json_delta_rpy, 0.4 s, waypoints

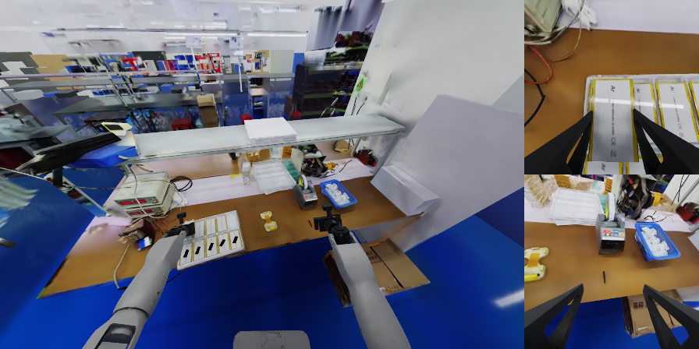R 601 -285 222, 79 -7 -60, 4 -99 16, 89. L 618 520 83, 60 18 -78, 27 -96 -1, 59. Base. Camera 156 60 950, 74 -1 -67, -1 -100 0

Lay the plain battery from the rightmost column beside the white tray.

{"right": {"position": {"x": 0.1, "y": 0.1, "z": 0.3}, "rotation": {"roll": -0.1, "pitch": 0.0, "yaw": 0.0}, "grip": 1.00}, "left": {"position": {"x": -41.2, "y": 113.0, "z": -13.6}, "rotation": {"roll": 0.2, "pitch": 0.5, "yaw": 0.5}, "grip": 0.57}, "base": {"forward": -0.1, "left": -0.1, "turn_left": 0.0}}
